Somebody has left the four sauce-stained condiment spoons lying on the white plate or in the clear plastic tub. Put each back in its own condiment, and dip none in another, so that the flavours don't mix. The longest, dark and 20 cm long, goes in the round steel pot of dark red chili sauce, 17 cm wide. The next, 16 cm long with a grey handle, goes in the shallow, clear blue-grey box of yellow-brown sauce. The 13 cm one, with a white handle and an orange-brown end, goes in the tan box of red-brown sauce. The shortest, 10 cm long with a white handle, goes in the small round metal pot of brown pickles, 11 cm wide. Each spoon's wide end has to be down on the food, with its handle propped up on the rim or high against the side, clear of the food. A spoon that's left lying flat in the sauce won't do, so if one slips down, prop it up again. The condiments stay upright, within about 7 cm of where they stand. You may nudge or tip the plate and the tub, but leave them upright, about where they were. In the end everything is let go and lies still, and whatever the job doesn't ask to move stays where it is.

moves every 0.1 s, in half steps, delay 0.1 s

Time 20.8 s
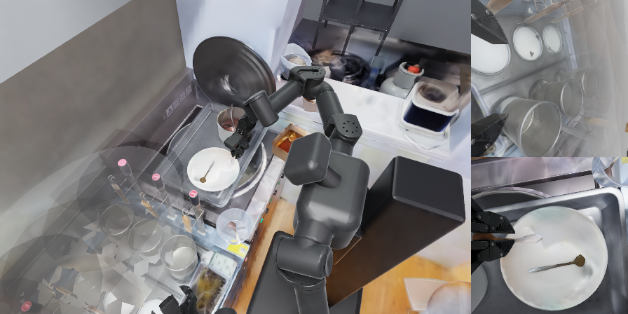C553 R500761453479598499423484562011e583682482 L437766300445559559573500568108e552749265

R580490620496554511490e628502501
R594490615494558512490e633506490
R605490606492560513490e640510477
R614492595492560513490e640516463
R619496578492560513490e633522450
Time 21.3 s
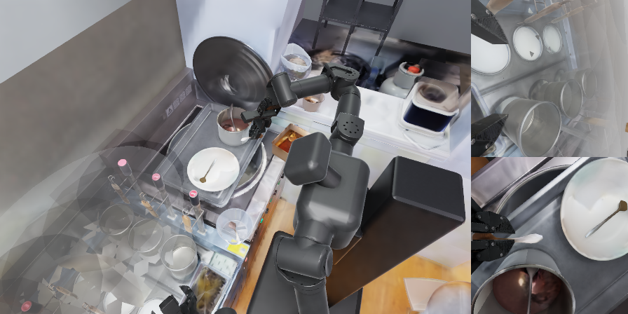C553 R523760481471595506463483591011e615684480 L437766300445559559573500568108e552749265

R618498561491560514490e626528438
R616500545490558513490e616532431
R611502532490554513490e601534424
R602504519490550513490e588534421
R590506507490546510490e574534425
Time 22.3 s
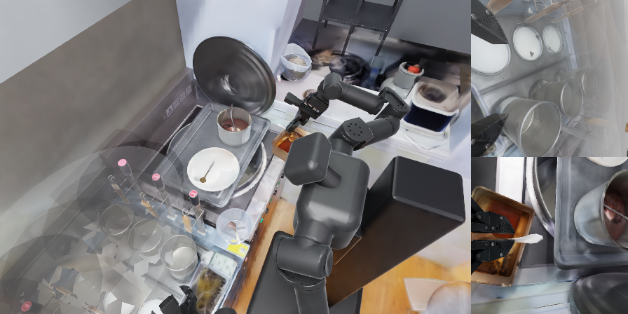C553 R568761493464592518541498591011e656697450 L437766300445559559573500568108e552749265

hold
hold
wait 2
R505514506498512501490
R511528512496524501490
R514540505494522499490
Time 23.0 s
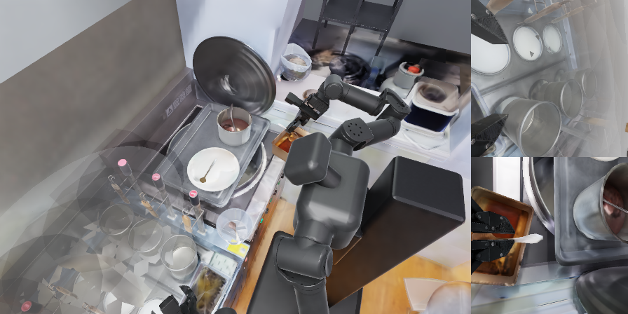C553 R568762494464591520545498589011e656697449 L437766300445559559573500568108e552749265

R508546501496514498490e506484495
R503544498497506500490e505488496
R506540495
R501530494
R499518496
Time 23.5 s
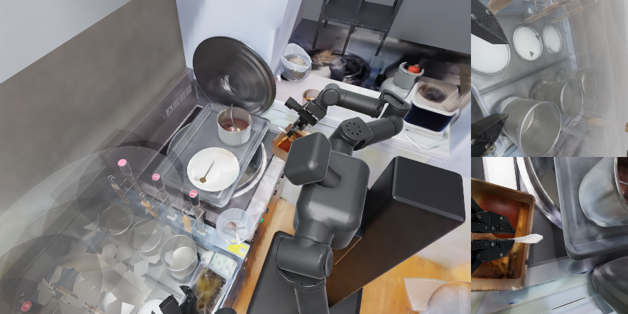C553 R570772495467592521555501584011e657696448 L437766300445559559573500568108e552749265

R498512497
R497512500
R499514498
R499512498
R499512498
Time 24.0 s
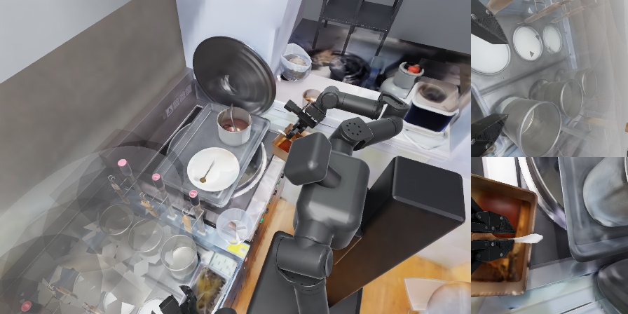C553 R570776494467592521555501584011e657697448 L437766300445559559573500568108e552749265

R497512500
R499512498
R499506498
hold
hold
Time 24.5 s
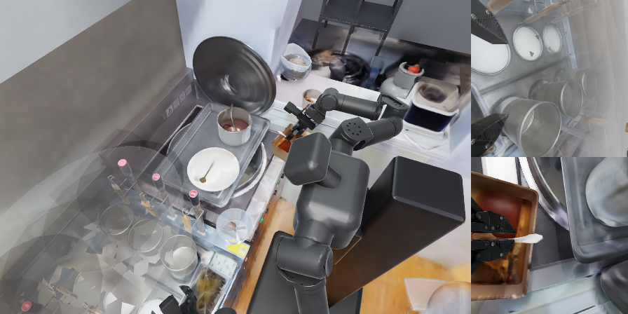C553 R570778494467592521555501584011e657698448 L437766300445559559573500568108e552749265

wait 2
R498500501500500500514
R500500500500500500513
R503490498500500500510
R506478495
R510464493
R514454492502496499500
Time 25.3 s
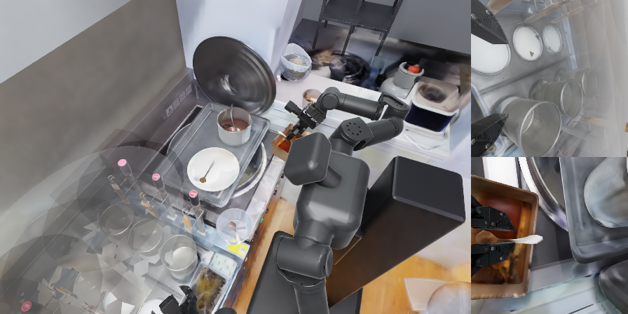C553 R570776493466592520555502584022e658697447 L437766300445559559573500568108e552749265

R497450490500486497500
R479448486498478497500
R480468493499484498500
R494488505e496484508
Re501486502
